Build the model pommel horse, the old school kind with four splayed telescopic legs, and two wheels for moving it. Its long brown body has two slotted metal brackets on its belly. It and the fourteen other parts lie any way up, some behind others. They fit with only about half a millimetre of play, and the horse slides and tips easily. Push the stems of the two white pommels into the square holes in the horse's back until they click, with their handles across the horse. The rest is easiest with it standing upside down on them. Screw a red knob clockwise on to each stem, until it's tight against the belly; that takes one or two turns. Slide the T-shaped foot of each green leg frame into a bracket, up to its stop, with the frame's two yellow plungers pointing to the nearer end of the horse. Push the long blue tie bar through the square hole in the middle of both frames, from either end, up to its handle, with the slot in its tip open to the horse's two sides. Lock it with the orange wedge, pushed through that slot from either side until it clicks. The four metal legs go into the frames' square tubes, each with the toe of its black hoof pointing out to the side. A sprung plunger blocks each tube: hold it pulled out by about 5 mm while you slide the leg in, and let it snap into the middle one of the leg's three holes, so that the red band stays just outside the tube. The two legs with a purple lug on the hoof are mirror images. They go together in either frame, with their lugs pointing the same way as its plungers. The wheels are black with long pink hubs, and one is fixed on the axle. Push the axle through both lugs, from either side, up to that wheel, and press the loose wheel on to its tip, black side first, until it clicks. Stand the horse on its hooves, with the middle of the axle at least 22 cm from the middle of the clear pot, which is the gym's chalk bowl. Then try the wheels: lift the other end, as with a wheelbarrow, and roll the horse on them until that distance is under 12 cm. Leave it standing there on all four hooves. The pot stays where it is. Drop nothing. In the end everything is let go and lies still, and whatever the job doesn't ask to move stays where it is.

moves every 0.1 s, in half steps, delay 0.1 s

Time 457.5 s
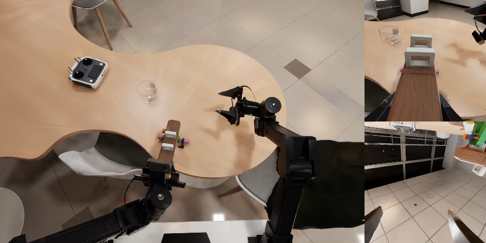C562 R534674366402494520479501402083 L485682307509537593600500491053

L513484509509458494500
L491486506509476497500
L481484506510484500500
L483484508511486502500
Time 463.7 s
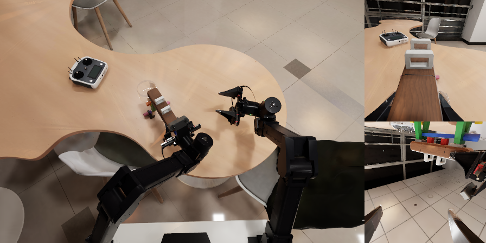C562 R534674366402494520479501402083 L486686352450515585586499551052

hold
L502502501500502500528
L502502501500502500528
L497498498502498501518
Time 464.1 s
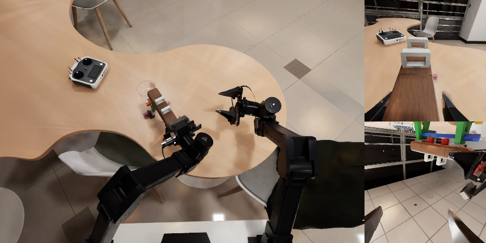C562 R534674366402494520479501402083 L488687353453516587588498548076

L492496497
L492496497
L493498495
L495498497
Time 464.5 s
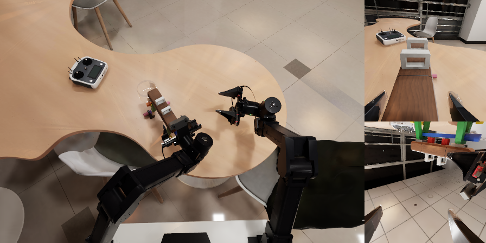C562 R534674366402494520479501402083 L487687353452516586587498549079

L500496493
L503494488501498498500
L510490478498498496500
L516486472496498495500
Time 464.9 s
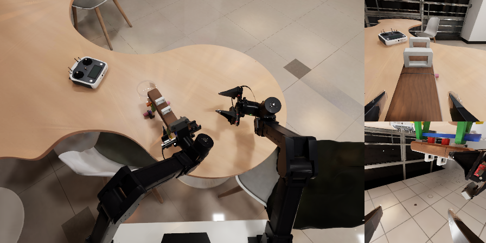C562 R534674366402494520479501402083 L487687351451516586587499550079

L519480465493500493500
L519480457490500493500
L519474455488500492500
L519474455487500491500
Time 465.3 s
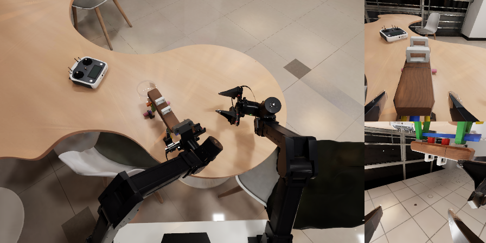C562 R534674366402494520479501402083 L491683345451521585587498550079

L515476460486500493500
L512480465486500495500
L508490474488500497500
L502494482489500498500
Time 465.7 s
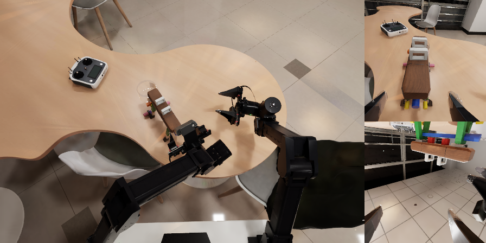C562 R534674366402494520479501402083 L495677338453530583586497550079

L500500490494498498500
L499504494
L501506496
L501504498
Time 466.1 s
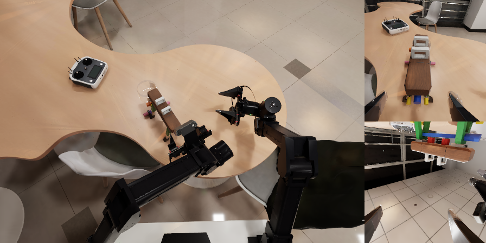C562 R534674366402494520479501402083 L495676338452532582586497551079

L501504498
L499504497
L499502497
hold
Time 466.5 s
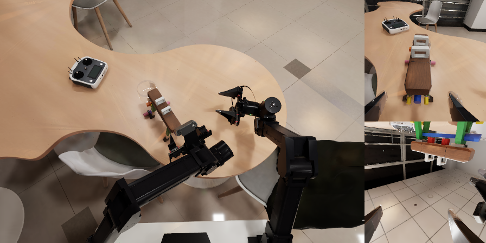C562 R534674366402494520479501402083 L495676337452532582586497551079

hold
hold
hold
hold
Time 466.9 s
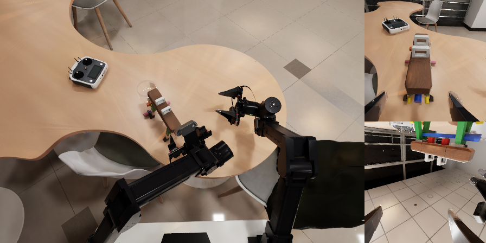C562 R534674366402494520479501402083 L495677337452532582586498551079

hold
hold
hold
hold
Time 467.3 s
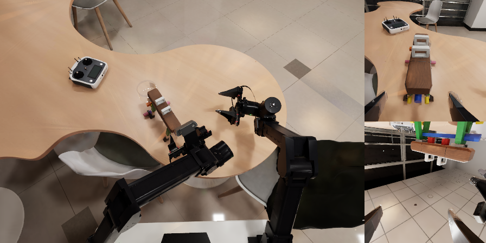C562 R534674366402494520479501402083 L495677337452532582586498551079

hold
hold
hold
hold
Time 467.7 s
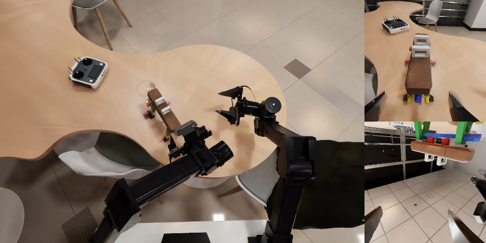C562 R534674366402494520479501402083 L495677337452532582586498551079

hold
hold
hold
hold
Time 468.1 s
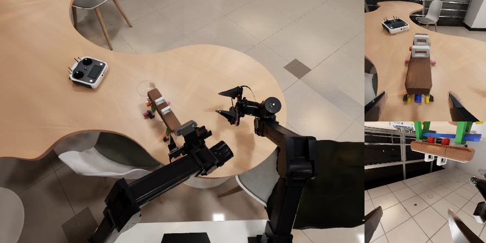C562 R534674366402494520479501402083 L495677337452532582586498551079

done
